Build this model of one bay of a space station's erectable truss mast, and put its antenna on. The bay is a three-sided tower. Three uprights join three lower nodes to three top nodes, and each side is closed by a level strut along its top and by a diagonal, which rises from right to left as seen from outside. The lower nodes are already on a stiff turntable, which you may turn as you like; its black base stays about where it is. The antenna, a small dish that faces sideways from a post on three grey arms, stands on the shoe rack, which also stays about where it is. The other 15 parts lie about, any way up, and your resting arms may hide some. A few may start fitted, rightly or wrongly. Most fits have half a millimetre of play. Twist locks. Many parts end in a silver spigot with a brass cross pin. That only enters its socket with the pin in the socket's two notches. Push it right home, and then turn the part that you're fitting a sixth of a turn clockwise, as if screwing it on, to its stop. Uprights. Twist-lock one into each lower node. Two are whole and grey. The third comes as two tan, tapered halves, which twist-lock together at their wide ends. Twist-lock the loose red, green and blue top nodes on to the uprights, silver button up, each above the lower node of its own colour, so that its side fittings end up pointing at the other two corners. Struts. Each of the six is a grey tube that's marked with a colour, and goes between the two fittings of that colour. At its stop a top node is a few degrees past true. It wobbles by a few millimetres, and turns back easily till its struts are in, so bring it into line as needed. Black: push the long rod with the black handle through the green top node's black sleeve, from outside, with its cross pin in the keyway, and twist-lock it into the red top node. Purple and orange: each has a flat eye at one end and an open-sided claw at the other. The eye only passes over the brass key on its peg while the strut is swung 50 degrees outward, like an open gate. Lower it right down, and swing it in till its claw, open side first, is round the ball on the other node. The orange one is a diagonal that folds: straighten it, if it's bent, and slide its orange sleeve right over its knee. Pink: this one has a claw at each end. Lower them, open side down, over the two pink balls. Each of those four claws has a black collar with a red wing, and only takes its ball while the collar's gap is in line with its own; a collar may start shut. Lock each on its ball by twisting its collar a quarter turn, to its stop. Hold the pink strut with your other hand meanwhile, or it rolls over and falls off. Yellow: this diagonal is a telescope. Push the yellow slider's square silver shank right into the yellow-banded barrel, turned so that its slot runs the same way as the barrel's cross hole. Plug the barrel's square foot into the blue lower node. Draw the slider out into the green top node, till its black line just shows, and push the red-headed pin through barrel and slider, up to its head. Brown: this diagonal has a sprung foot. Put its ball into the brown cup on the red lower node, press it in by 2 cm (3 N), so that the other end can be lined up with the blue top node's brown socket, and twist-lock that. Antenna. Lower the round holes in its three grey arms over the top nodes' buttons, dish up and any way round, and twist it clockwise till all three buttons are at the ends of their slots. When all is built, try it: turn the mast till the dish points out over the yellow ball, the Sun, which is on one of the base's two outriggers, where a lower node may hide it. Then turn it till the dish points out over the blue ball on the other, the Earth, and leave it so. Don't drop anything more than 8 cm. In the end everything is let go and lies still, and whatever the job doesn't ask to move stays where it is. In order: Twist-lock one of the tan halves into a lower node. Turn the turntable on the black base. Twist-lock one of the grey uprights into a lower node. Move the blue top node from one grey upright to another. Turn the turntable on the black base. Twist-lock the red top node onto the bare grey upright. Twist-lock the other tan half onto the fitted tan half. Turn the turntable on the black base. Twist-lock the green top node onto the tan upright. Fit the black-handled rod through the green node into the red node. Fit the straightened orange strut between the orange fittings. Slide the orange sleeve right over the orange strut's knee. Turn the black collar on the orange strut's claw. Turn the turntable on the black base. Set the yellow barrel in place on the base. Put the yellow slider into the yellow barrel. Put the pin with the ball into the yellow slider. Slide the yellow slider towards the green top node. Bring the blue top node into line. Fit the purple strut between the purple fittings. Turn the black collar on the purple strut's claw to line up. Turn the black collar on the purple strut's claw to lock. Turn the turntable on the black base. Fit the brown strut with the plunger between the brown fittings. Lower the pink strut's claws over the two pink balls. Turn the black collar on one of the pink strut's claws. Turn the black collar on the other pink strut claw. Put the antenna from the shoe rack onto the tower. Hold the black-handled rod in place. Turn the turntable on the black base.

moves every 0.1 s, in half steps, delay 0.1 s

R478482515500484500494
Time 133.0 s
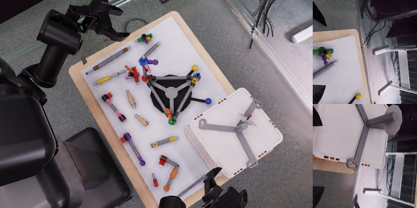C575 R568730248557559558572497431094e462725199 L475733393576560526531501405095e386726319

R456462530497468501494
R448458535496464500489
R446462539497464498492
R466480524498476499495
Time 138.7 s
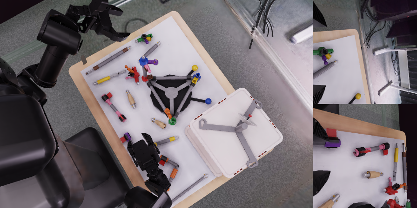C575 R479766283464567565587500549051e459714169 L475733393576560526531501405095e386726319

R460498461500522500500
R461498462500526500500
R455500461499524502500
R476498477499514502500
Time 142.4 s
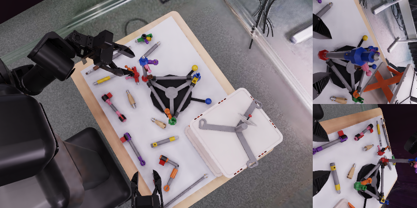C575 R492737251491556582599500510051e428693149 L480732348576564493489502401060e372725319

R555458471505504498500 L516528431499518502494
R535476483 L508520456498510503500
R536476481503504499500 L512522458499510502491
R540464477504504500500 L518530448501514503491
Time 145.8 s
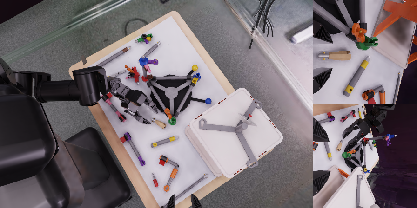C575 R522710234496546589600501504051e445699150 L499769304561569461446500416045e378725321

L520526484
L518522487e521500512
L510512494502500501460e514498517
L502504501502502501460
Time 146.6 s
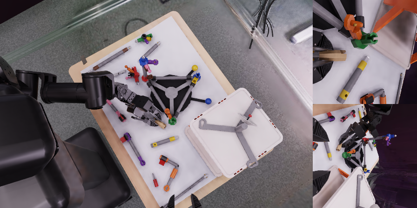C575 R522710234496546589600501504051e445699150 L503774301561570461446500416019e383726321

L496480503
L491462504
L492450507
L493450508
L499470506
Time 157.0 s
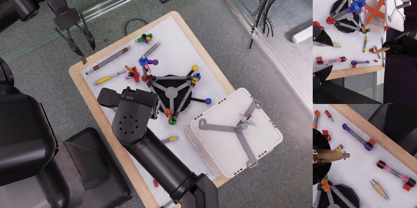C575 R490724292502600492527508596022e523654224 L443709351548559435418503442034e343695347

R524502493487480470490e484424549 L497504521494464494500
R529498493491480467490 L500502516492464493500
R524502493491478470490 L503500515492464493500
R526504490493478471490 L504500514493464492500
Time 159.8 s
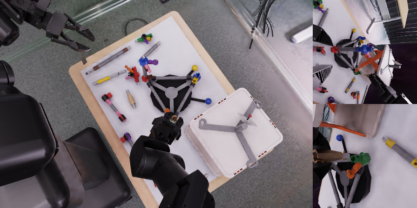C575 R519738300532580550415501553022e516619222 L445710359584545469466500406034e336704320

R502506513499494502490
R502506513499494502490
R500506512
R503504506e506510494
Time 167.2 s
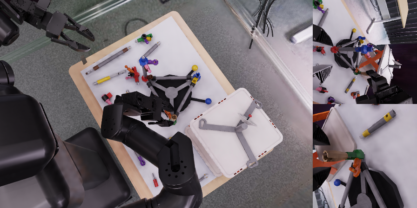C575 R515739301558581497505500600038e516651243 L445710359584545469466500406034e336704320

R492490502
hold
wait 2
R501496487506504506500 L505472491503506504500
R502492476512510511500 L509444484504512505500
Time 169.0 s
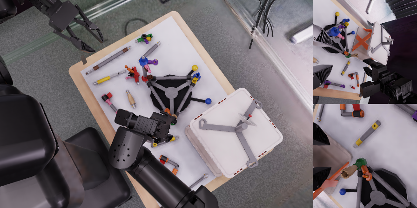C575 R515731287536593510529478593038e524653212 L458684342568558455443503418035e352690359

R501490473516512516500 L550492448508514507500e547436563
R500492484510508510500 L531494469505510503500e521444541
R500492484510508510500 L531504474505508503500
R501490478516510513500 L541514459504508505500
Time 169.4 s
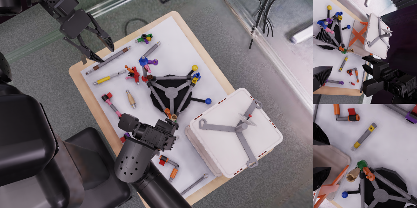C575 R516730283529595516538474589038e523657199 L466683334563561451437504423039e360681369

R504490472516512516500 L548516451506512506500
R500494484510506510500 L531510469503508504500
R502492485511508509500 L530516471503506504500
R500490479514510512500 L542522462503508504500e568496517
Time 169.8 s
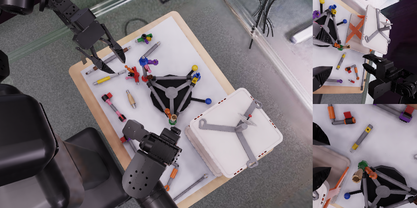C575 R516728278521595523547469583038e521660187 L474686326558564449432504427040e368673375

R503488474515512515500 L548526451504512505500e591512514
R503492483510508510500 L531516469503508502500
R504490484511508509500 L531518469503506502500
R503490479514510512500 L541530468503506504500
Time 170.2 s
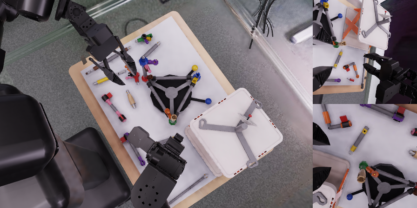C575 R516727274515594530555467577038e516661175 L482690318554566448428504431040e382674377

R506488473516514513500 L546536455503510504500e573514497
R504490484511508509500 L528526470503506504500e541496500
R504490484511508509500 L528528474503506504505
R504490477514510512500 L539536471503506502505
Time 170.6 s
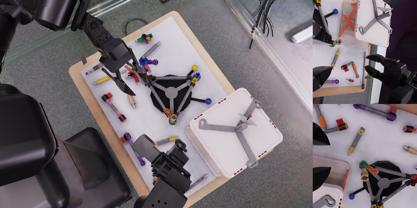C575 R517725270509592537563466569038e510660165 L489696312550568447425503434040e394677376

R509488471513512514500 L543544460503508504500
R508492482509510509500 L526530473501506503500
R510492483510510508500 L526532478501506503500
R504490477514510512500 L538544478503506504500e539500492
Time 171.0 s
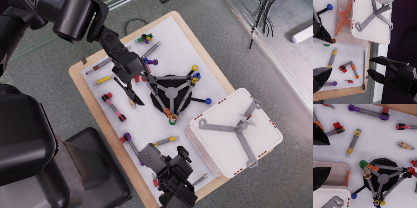C575 R517723265504590544571466562038e503656156 L497703306547570445422503438044e403680374

R512488470516514513500 L540554465503508506500e546502487
R511492481510510508500 L527536481503504504500
R509494480509510509500 L523538483503506504500
R504492477513512514500 L534550484503508502500
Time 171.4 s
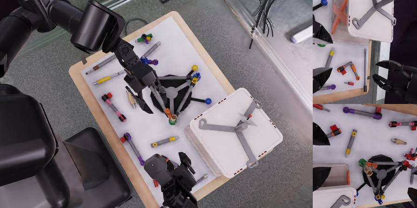C575 R517721261500585552578467554038e495651149 L504711301543571445419502441044e410681372

R511492467515514515500 L536562477503508504500
R507496479509508509500 L523542488503504504500
R508498477509510509500 L520544497503506504500
R504492477514512512500 L528554504503508504500
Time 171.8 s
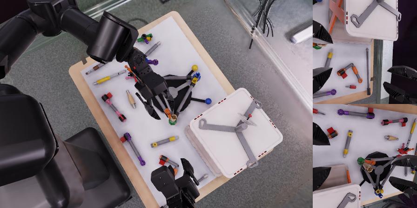C575 R518719257497580559584470545038e488647144 L510720298539573444416502445044e415682369

R510494466515516515500 L529570502503508506500
R507498479509510509500e478476490 L518546501504504505500
R507498479508510511500e481476494 L507542520504504505500
R505490475513512514500 L504548541503508502500
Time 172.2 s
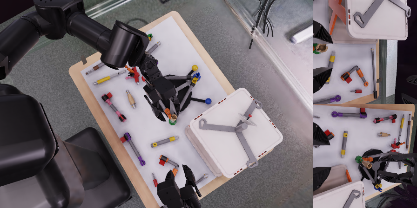C575 R519717253495574567590474536038e481643141 L514731298534575443414501449044e419683367

R510492466515514515500 L502562554504508505500e489510499
R505500478509508509500 L501540535504504505500e495510497
R507496472511512513500 L500516509
R507486463521518521500
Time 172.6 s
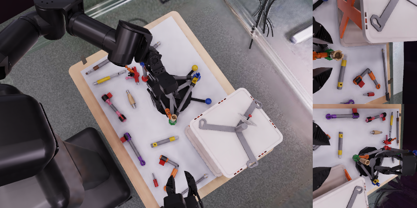C575 R519715248493567574594479527038e476640139 L515739306530577444412500453044e418684367

R513492452520520522500
R509496459517516519500
R507496467513514514500
R503500479507508508500
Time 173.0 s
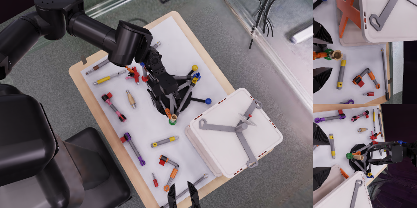C575 R521712241494555583598490514038e471638137 L515739305530577444412500453044e418684367

R502498485505506507500
R502496485507508508500
R503498483507508508500
R503500483505506507500
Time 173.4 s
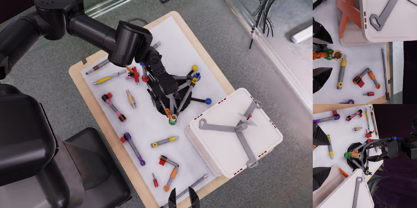C575 R521710238495550586599495509038e468637137 L515739305530577444412500453044e418684367

R503500486506506506500
R503498486506506506500
R502498485505506507500
R503500490
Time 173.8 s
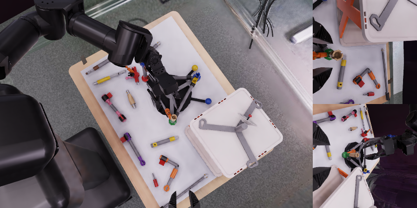C575 R522710236496546589600499505038e467637136 L515739305530577444412500453044e418684367

R501502494
hold
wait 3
L507518483
L516538468498500499500
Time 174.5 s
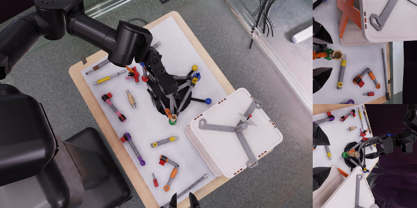C575 R522710235497546589600500504038e467636136 L515740305530577444412500453044e418685367

L513540464
L509532475
L509520484500498500489
L505516487497498501489
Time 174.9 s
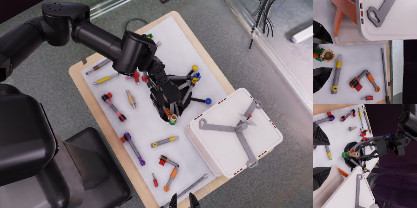C575 R522710235497546589600500504038e467636136 L518746300530577443412500453043e421688363

L505512491499500502482
L504510493500500500487
L501504494500500500492
hold
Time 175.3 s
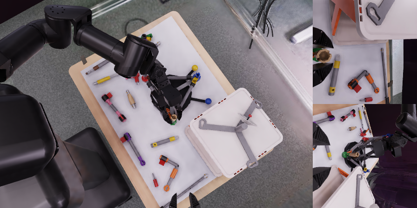C575 R522710235497546589600500504038e467636136 L519748298530577443412500453026e422689361

L522500501500490500500
L545500505500480500500
L557496509499474497500
L557496516499474497500
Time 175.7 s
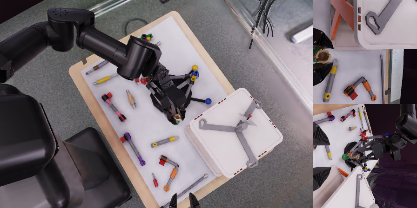C575 R522710235497546589600500504038e467636136 L524749298535577446416499445025e425691359

L555496521500474500500
L553496527500474500500
L553496532501474498500e518518471
L550496537501474498500e516518472
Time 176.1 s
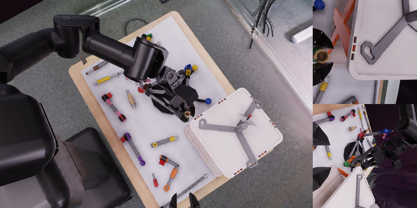C575 R522710235497546589600500504038e467636136 L534749302543577453427499432025e429693354

L547496542500472500500
L545496546500472500500
L542498553501472498500
L538498555501472498500
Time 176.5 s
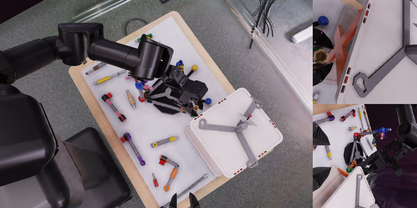C575 R522710235497546589600500504038e467636136 L543749308551577461440499420025e433695349

L531498559500472500500
L528498561500472500500
L522500563500472500500
L518500563502472501500
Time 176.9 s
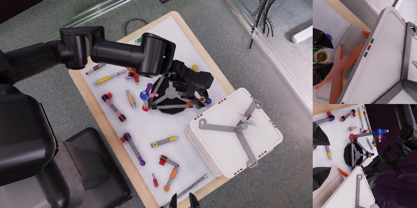C575 R522710235497546589600500504038e467636136 L549749318558576471456499410025e434696346

L512500564502472501500
L508500564500474500500
L502500565500474500500
L498502565500472500500
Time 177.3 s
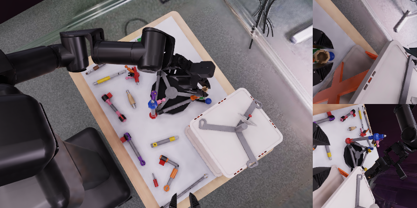C575 R522710235497546589600500504038e467636136 L552748329562576482473500404025e434698344

L493502562500472500500e490504506
L487502559500474500500e488504509
L487502557502478501500
L486502545502482501500
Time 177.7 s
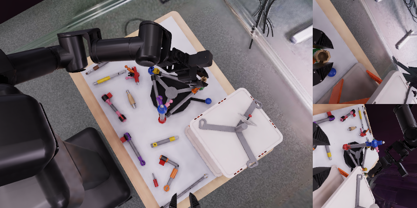C575 R522710235497546589600500504038e467636136 L551748340564576493490499400025e433699345

L487502532499486502500
L488502525499488502500
L492502518502492501500
L497502510e496496511
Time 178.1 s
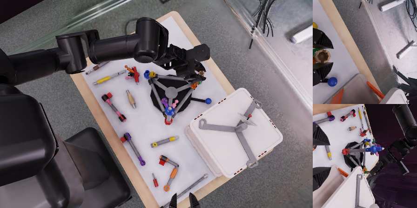C575 R522710235497546589600500504038e467636136 L549748345564577499499499400025e431701344

L496502507500498500522e496492511
L498500508500500500522
L500498504500500500517
L500498500500500500506
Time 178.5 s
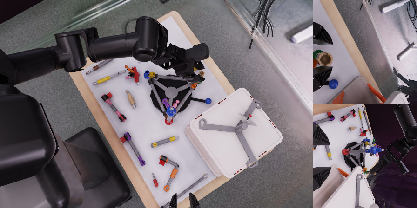C575 R522710235497546589600500504038e467636136 L548749346564577500500500400043e431700345

hold
hold
hold
hold
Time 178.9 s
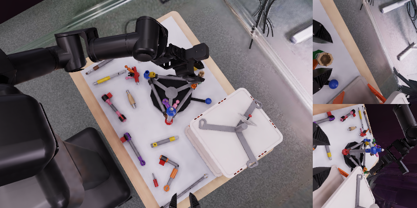C575 R522710235497546589600500504038e467636136 L548749346564577500500499400046e430700346

L486480501
L470460501
L461450504
L461454501
L478474502e487498516
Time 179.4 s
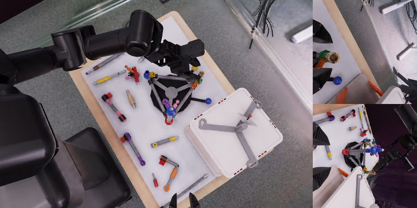C575 R522710235497546589600500504038e467636136 L542741346564577500500500400046e428701347

L495492502e492494514
L497502505
hold
hold
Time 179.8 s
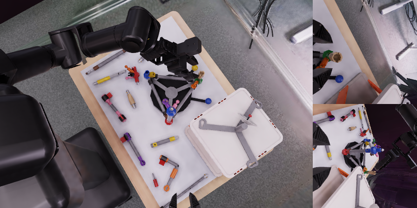C575 R522710235497546589600500504038e467636136 L540739346564577499500499400046e427700349

hold
L510492515511512504500
L520482530520524509500
L520472546526528510500
L515476547526528510500
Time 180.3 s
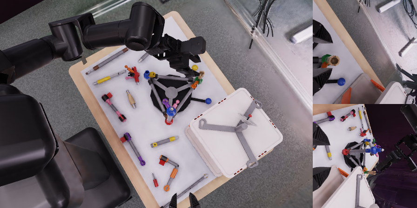C575 R522710235497546589600500504038e467636136 L543737349561579499488507401046e429693354

L506482547526528510500
L502484547526528510500
L494488547526528510500
L490490547527528508500
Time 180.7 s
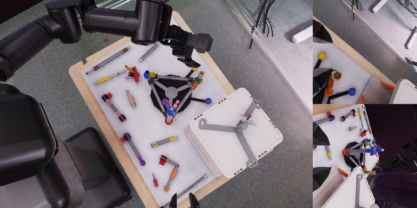C575 R522710235497546589600500504038e467636136 L544733357555583500467522408046e432678362

L483494548526528510500
L477496545526528510500
L473498544526528510500
L467502543526528510500
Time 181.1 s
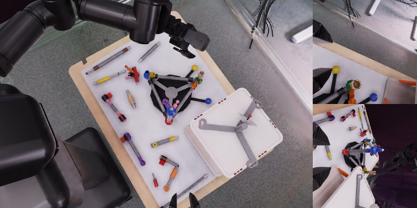C575 R522710235497546589600500504038e467636136 L540732366550586505447535423046e429668367

L462504543526528510500
L459506541524528511500
L455510539524528511500
L452512542524528511500
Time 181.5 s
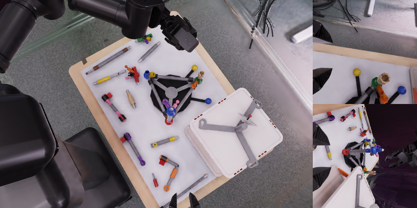C575 R522710235497546589600500504038e467636136 L532733375545588511430543443046e423662372

L447514537524528511500
L445516538525528509500
L441518531524528511500
L439522532523528513500
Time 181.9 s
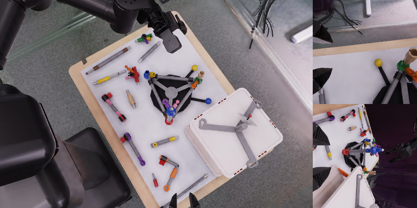C575 R522710235497546589600500504038e467636136 L522736383542589518418546467046e414658376

L441522529524528511500e450500516
L436526528524528511500e447504514
L436532520521528512500
L435532519523528513500
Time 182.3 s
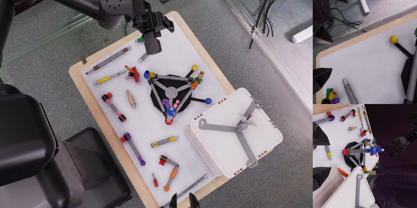C575 R522710235497546589600500504038e467636136 L510740390540588525410543493046e404658379

L438530516524528511500
L440532513522528510500
L444534506522528510500
L448534503524528511500
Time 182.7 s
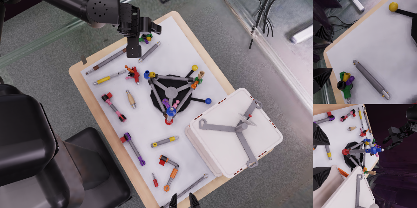C575 R522710235497546589600500504038e467636136 L498746393539586532408535519046e396657380

L454536493524528511500
L457538490522528510500
L465540481521528512500
L470540476523528513500
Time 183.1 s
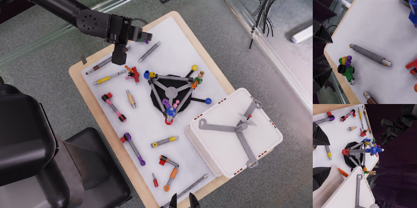C575 R522710235497546589600500504038e467636136 L489753393541582539412523542046e392658381

L484538463521528512500
L491538458519526511500e515522497
L497526469514518508500e514520496
L501522473509512505500
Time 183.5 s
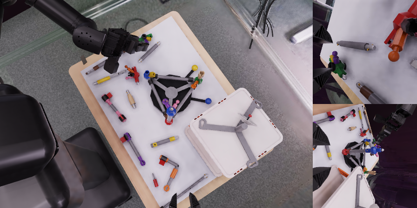C575 R522710235497546589600500504038e467636136 L486760387543579544421509560046e394660380

L509514475508510502500
L505516478507508504500
L504512481505508503500
L503508486503506502500
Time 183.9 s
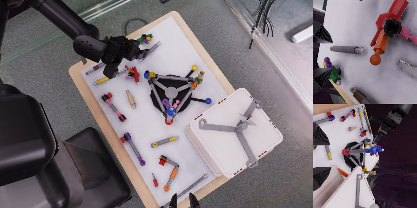C575 R522710235497546589600500504038e467636136 L488762383544577545425504566046e397662380

L501508489503504502500
L504508489503506502500
L502510488505506503500
L504508489505504503500
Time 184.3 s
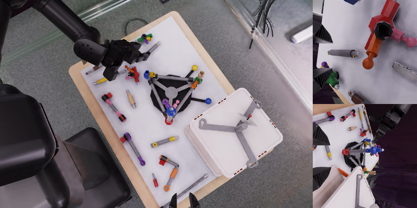C575 R522710235497546589600500504038e467636136 L488763380545577546428501569046e399663379

L502506492
hold
hold
hold
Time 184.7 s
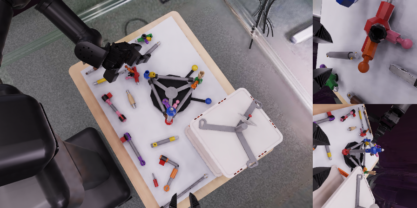C575 R522710235497546589600500504038e467636136 L489764379545576546429499570046e401664379

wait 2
L510518510
L521534521
L521536523
L519528520
L516524516
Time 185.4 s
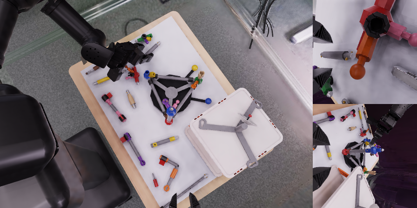C575 R522710235497546589600500504038e467636136 L492770383545576547429499570046e405666378

L514520512
L508510507499500502460
L503504502499500502460
L503498499498500499464
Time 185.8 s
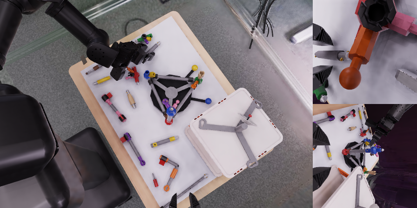C575 R522710235497546589600500504038e467636136 L494774385544577547429499570027e407668377

L500500500500500500483
L500500500500500500485
L498500499500500500485
L500500500500500500485
L497480496
L494462494
